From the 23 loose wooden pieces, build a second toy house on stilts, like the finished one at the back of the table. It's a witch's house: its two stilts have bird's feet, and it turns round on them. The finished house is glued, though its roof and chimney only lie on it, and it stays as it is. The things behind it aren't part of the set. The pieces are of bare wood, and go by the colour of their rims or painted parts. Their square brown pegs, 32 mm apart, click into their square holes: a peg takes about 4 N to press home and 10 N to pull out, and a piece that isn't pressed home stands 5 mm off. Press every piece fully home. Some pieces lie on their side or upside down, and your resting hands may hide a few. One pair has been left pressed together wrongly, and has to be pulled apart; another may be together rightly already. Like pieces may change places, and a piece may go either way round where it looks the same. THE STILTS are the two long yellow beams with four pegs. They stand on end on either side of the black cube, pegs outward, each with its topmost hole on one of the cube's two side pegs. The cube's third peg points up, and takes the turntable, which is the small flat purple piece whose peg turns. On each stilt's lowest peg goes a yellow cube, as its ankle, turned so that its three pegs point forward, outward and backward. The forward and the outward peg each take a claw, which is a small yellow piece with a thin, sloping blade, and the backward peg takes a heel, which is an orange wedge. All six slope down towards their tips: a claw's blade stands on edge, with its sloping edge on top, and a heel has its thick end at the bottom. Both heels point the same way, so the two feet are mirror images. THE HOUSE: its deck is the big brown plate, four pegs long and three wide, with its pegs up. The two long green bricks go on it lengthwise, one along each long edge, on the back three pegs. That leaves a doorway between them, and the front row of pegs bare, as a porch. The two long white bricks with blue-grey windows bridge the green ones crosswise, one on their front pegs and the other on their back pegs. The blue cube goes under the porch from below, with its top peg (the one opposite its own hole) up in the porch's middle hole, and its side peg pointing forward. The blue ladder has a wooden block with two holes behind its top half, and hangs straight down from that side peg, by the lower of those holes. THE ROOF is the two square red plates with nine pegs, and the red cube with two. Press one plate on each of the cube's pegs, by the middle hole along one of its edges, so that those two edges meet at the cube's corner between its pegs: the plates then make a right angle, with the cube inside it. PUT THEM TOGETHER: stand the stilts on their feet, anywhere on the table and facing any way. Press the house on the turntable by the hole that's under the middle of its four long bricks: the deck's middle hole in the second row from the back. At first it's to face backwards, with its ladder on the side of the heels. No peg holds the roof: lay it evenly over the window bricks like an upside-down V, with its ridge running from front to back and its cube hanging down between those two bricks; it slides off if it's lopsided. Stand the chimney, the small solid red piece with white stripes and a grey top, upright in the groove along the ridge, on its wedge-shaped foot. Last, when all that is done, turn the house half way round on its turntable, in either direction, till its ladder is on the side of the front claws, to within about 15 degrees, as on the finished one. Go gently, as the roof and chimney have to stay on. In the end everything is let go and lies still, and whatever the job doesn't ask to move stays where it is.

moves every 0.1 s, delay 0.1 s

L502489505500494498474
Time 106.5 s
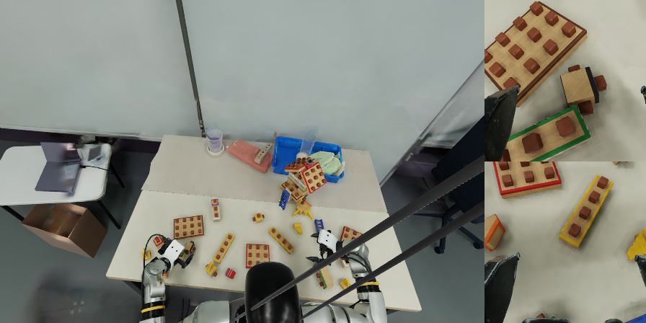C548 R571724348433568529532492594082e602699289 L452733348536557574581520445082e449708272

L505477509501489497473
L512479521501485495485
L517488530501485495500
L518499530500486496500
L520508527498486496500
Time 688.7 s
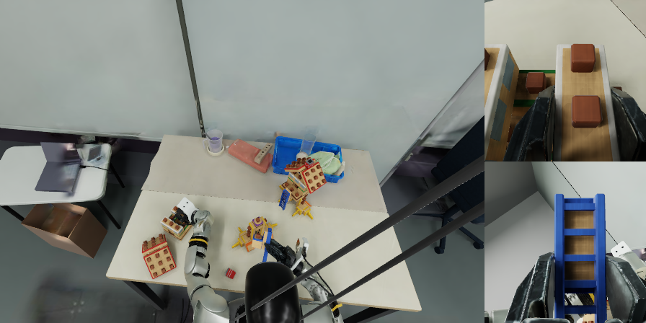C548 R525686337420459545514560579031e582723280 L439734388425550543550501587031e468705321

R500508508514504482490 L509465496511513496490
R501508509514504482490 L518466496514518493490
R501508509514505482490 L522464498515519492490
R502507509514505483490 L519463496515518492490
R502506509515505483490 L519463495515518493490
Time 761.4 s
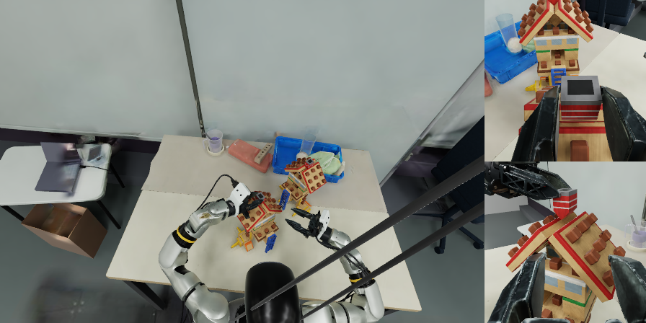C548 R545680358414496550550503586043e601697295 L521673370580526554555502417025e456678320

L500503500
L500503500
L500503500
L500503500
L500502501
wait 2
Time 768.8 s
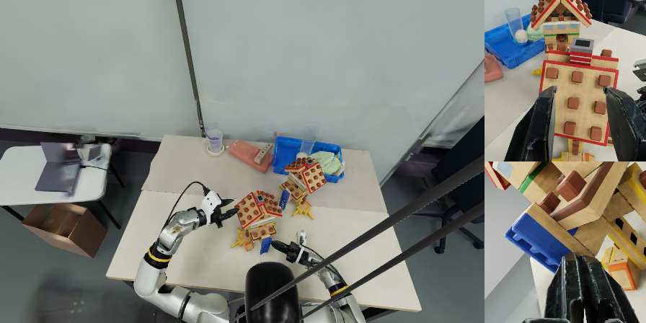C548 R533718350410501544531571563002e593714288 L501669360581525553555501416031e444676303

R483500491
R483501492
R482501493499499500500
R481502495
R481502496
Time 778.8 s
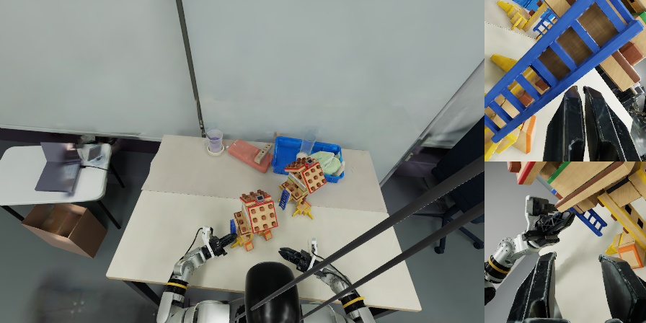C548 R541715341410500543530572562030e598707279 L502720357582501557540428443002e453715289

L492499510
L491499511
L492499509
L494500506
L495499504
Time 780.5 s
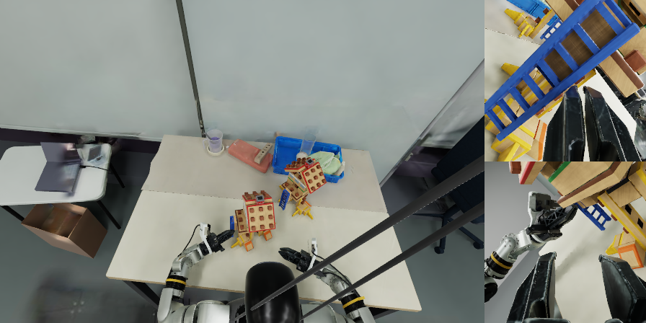C548 R541715341410500543530572562030e598707279 L499719361582500558541429443002e453714292

L495501515
L496504515
L498504515
L499505515
L501505515498500500500
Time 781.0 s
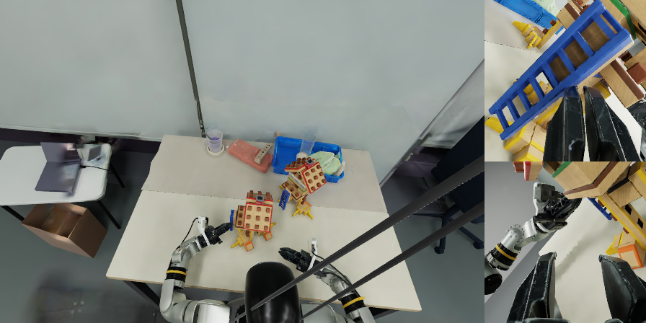C548 R541715341410500543530572562030e598707279 L497719368581500558541430442002e454712298

L502505516
L504505516
L504505516
L506505516
L507504516
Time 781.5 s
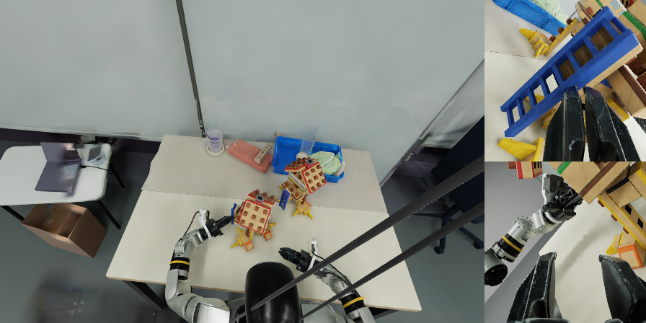C548 R541715341410500543530572562030e598707279 L497719376581500559542429443002e457711305

L508504516
L509503516
L510503514
L512503513
L511503510
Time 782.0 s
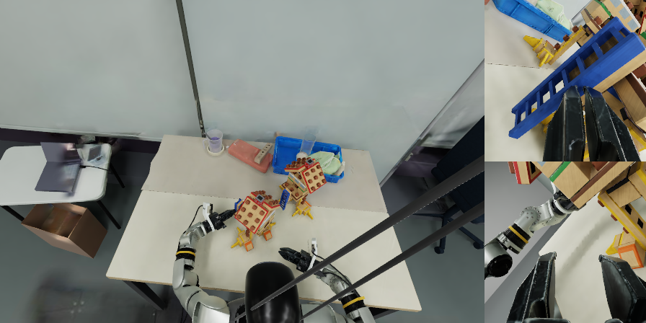C548 R541715341410500543530572562030e598707279 L500719383581501559542429444002e461709313

L511503508
L510502506
L510501505
L508500503
L506500501
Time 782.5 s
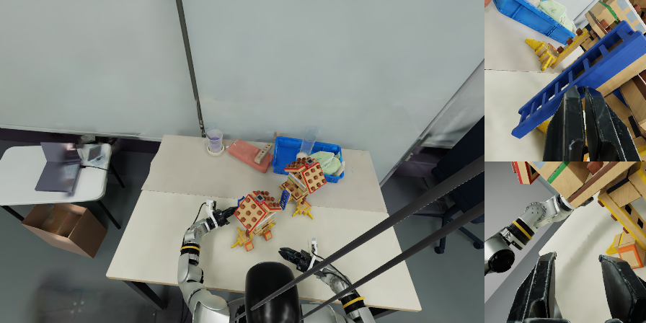C548 R541715341410500543530572562030e598707279 L502720387581501559542428444002e464708316

L503500498
L501499496
L499498495
L497498494
L497497494
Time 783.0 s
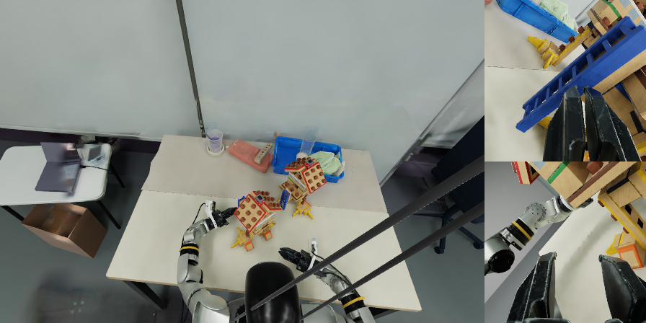C548 R541715341410500543530572562030e598707279 L501721386581502559543429445002e464708316

L499496495
L501495497
L503496499
L503497499
L503497499
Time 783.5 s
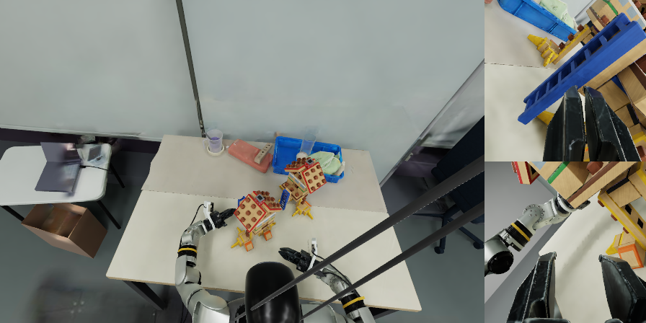C548 R541715341410500543530572562030e598707279 L500721385581502559542429444002e463708315

L503497499
L503498499
L502499500
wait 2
L492500493
L483500487
L476497480500500500540
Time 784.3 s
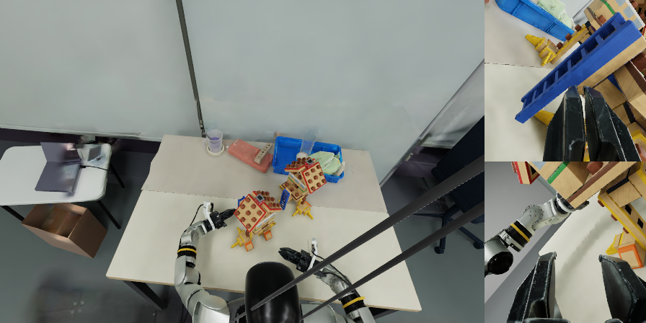C548 R541715341410500543530572562030e598707279 L499721383581502558542428444002e461708314

L476492480501499499540
L481489481501500499540
L488491488501500499524
L489492491501500499512
L490494491
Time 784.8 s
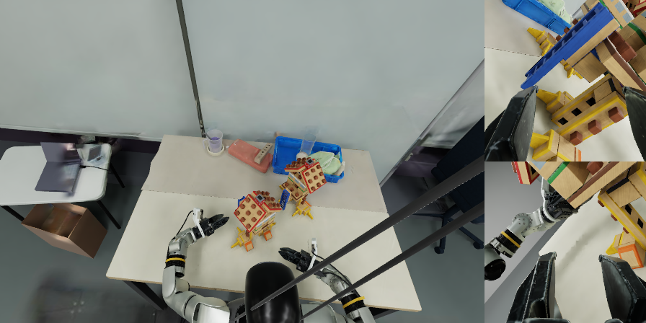C548 R541715341410500543530572562030e598707279 L490719375581502558542428444057e455708306

L488494491
L491494492
L492495495
L493496495
L492497495
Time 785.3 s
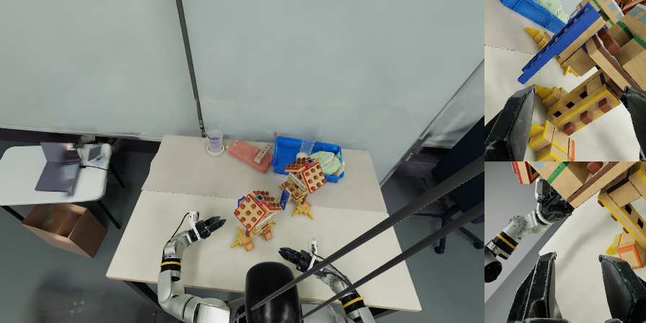C548 R541715341410500543530572562030e598707279 L487717372581501558541428444059e452707303

L491496494
L491496495
L494497497
L496498499
L496499499
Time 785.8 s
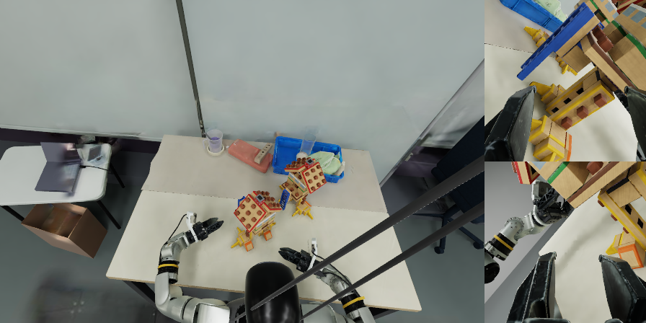C548 R541715341410500543530572562030e598707279 L486716370582501558541428444059e451707301

L496499500
L496499500
L497499500
hold
hold
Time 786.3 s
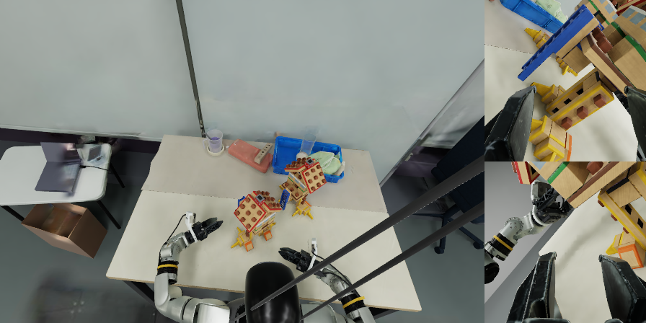C548 R541715341410500543530572562030e598707279 L485716370581501558541428444059e451707300

hold
hold
hold
hold
hold
